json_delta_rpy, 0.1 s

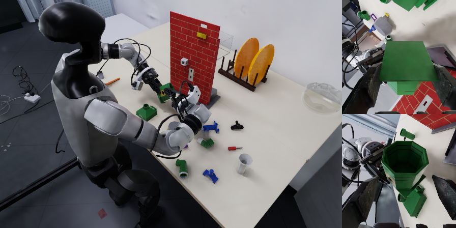R 305 -14 95, 11 97 -23, 36 -26 -90, 77. L 298 41 84, 5 -88 -48, 66 39 -65, 62. Camera -118 -534 683, 44 54 -72, 77 -64 0

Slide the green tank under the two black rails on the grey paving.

{"right": {"position": {"x": 0.9, "y": 5.0, "z": -1.8}}, "left": {"grip": 0.25}}
